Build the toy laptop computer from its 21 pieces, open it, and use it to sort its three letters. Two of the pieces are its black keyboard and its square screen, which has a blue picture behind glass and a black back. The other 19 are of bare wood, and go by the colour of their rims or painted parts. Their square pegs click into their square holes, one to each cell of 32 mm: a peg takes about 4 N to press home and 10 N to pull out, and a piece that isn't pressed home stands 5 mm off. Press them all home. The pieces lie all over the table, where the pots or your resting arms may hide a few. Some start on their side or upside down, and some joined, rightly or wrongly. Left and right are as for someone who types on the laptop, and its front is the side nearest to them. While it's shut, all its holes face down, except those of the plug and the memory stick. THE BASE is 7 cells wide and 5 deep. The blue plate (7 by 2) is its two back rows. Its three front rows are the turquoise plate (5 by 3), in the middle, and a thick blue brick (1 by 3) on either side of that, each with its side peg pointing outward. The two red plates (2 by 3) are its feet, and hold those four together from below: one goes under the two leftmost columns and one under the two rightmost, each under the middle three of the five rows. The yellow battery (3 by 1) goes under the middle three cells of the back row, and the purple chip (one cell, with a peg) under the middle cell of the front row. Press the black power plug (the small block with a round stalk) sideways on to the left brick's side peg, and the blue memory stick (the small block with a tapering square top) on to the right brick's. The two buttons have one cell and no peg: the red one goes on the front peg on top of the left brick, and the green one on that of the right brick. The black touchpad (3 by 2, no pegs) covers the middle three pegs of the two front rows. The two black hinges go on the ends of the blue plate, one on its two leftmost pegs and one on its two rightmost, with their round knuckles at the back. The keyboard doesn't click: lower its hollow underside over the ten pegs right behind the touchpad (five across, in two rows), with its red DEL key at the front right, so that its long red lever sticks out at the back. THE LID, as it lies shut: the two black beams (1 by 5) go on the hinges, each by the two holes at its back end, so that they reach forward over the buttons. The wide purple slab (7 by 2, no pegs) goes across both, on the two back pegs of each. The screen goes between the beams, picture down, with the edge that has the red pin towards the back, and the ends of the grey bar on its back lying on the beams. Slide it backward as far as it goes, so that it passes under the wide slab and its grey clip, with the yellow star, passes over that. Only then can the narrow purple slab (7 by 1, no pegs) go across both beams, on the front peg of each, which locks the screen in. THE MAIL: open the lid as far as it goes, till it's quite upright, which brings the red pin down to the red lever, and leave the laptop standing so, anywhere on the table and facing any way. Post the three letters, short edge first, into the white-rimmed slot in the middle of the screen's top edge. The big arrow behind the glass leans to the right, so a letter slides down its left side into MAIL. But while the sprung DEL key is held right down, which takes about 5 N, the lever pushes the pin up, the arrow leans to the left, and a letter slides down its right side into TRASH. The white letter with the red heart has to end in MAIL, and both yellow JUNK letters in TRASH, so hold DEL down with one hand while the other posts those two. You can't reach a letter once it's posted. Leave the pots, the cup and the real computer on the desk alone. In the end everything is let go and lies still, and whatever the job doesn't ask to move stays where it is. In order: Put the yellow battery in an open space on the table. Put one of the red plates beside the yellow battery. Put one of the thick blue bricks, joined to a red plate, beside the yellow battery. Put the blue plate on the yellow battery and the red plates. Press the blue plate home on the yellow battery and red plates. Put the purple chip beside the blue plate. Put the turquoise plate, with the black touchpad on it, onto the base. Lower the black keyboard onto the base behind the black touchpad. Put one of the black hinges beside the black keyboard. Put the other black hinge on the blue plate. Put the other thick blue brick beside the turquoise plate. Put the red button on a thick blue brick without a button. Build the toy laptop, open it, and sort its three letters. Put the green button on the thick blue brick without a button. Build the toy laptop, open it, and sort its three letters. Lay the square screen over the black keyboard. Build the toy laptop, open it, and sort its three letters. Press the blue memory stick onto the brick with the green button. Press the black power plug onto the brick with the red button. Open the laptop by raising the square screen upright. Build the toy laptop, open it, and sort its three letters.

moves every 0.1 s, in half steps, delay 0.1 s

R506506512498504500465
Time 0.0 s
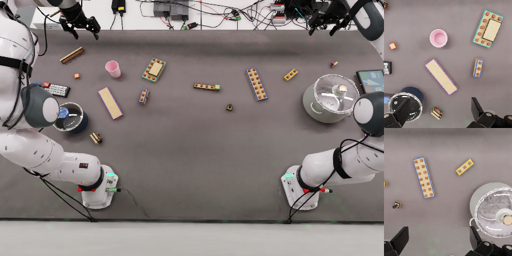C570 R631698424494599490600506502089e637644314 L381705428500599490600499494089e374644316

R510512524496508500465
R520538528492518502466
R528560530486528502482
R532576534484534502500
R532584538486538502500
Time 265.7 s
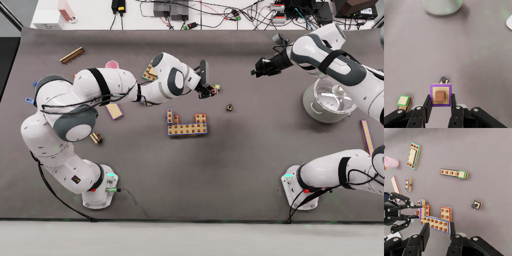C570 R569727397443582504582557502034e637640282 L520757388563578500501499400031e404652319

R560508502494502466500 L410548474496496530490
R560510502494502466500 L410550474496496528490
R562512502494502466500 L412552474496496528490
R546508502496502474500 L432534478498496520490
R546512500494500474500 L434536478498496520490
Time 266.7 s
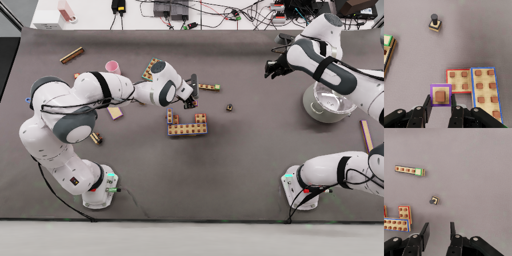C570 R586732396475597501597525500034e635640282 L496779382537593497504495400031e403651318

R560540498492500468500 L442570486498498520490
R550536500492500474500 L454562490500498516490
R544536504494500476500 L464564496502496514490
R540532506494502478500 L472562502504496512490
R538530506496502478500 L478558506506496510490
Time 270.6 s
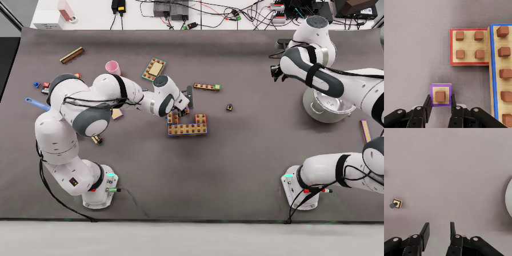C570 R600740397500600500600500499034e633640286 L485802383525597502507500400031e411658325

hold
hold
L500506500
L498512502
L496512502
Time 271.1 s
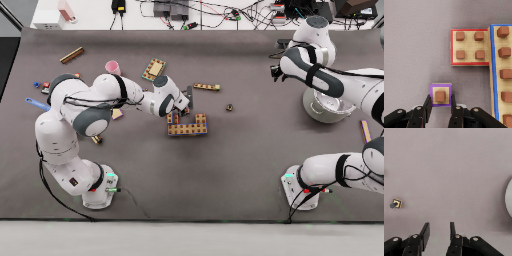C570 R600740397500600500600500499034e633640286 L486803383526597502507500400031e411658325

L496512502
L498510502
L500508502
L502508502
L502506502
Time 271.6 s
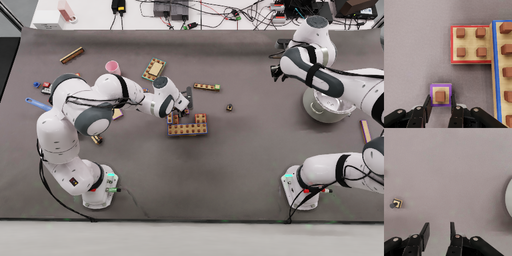C570 R600740397500600500600500499034e633640286 L485805383525597502507501400031e411659326

L502506504
L502506504
L502506504
L502506504
L504506504
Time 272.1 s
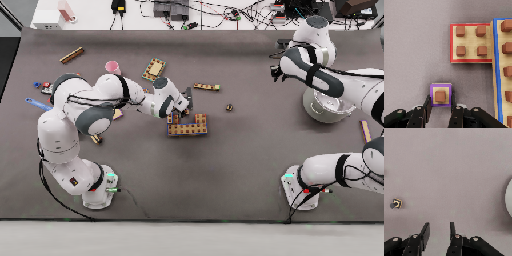C570 R600740397500600500600500499034e633640286 L485806383525597502507501400031e412660326

L504506506
L504504506
L504504506
L504504506
L504502506
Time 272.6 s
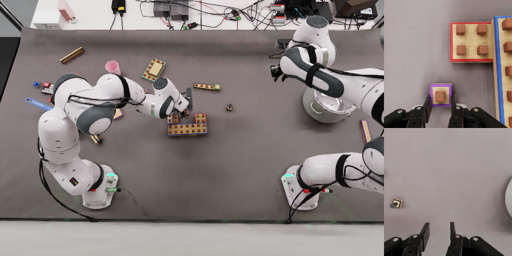C570 R600740397500600499600500499034e633640286 L485807383526597502507501400031e412660327

L504500506
L504500506
L506500506
L506500504
L504500504
L504500504
L504500504
L504500504
L504500504
L504500504
L502502504
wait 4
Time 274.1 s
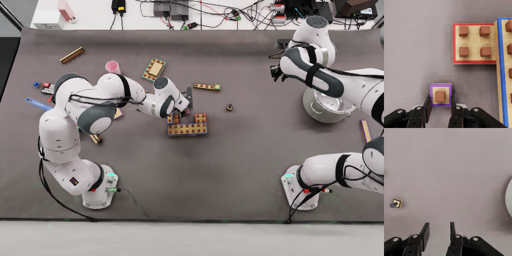C570 R600740397500600499600500499034e633640285 L485807384526597502507500400031e412661327

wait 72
L498500498
L496500496
L496500496
L496500496
L496500496
L496500496
L496500496
hold
hold
hold
hold
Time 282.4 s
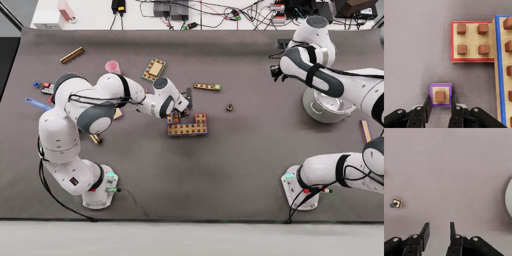C570 R600740397500600499600500499034e633640285 L485807383525597502507500400031e412660327

hold
hold
hold
hold
hold
hold
hold
hold
hold
hold
L502500504
L504500504
L504500502
L504500502
L504500502
L504500502
L504500502
L504500502
L504502502
L504502502
L504502502
L504502502
L504502502
L504502502
L502502502
L502502502
hold
hold
hold
hold
L504502502
L504502502
L502502502
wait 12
L502502500500500500514
L500500500500500500513
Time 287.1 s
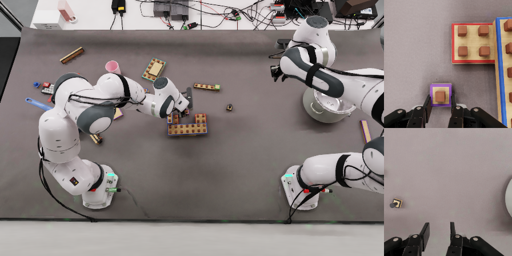C570 R600740397500600499600500499034e633640285 L485807384526597502507500400031e412660327

L500500500500500500513
L500500500500500500506
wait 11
L500466508502500498500
L500434516506500494500
L500404528508498494532
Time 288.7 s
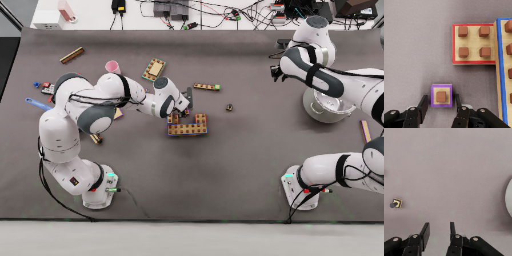C570 R600740397500600499600500499034e633640285 L486806385527596503507501400044e411659327

L494380536508496494531
L478380546502490498530
L466388552496484500516
L452414560492476506500
L444436564490472508500
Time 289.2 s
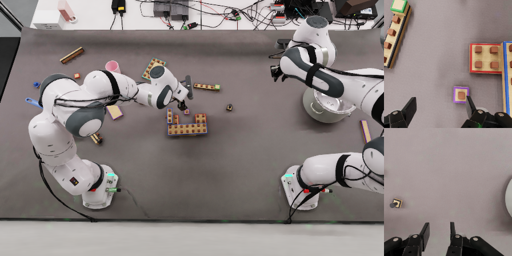C570 R600740397500600499600500499034e633640285 L485788395529595507514503401076e406655323

L452460550490476508500
L452472552490474508500
L452476556488472510500
L456478554490474508500
L456480564490474510500
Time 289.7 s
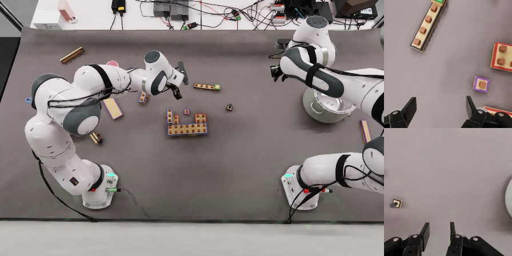C570 R600740397500600499600500499034e633640285 L476782407523597506532499405076e403653323

L454486572492472510500
L458492566492474510500
L456496574492472510500
L454498578492470510500
L458498570492472508500
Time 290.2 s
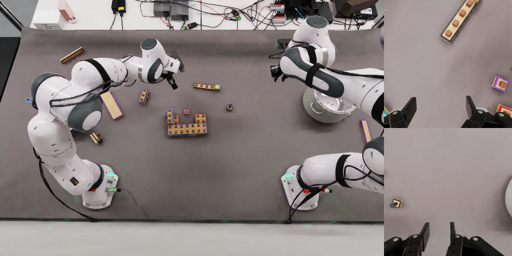C570 R600740397500600499600500499034e633640285 L468779419518598506548497412076e403655327

L456500576494470508500
L454500578494470510500
L458500570494472510500
L456502576494472510500
L456504580494470510500
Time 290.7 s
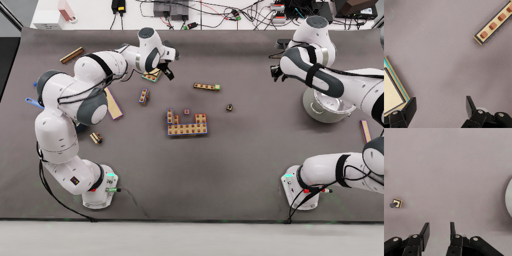C570 R600740397500600499600500499034e633640285 L460779432512599506564496423076e405660332

L460506572494472510500
L456510576494470510500
L454514580494468510500
L458514572496472510500
L450528568494472512500
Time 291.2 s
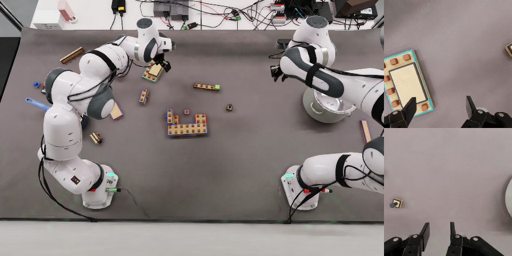C570 R600740397500600499600500499034e633640285 L451781445507600505578498437076e407666339

L450536558492472512500
L452538550492472512500
L456538540492476510500
L462534530494480508500
L468528520494482506500
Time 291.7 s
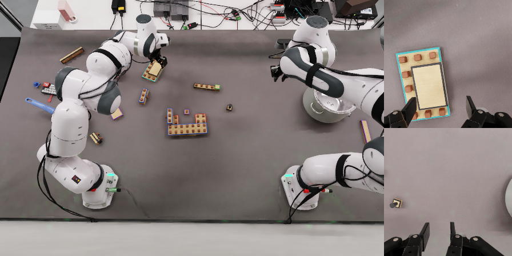C570 R600740397500600499600500499034e633640285 L443788453501600502587500450076e408674346

L472520514494486506500
L478514510494488504500
L482508508496490504500
L484508508496490502500
L484510508498490500500
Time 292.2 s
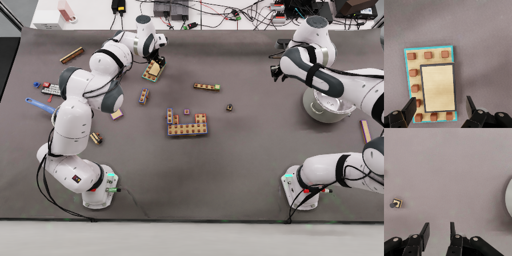C570 R600740397500600499600500499034e633640285 L440792455499600500590501456076e408677348

L486510508498490500500
L490508510498492498500
L496504512
L500500510
L502498508
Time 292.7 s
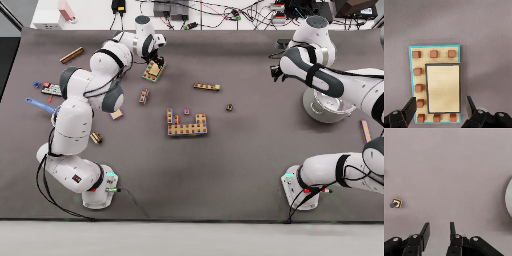C570 R600740397500600499600500499034e633640285 L438793455498600500591501459076e408679349

L502498506
L502498504
L502498504
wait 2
L500514500
L500530498496498500500
L500528498
L504532500
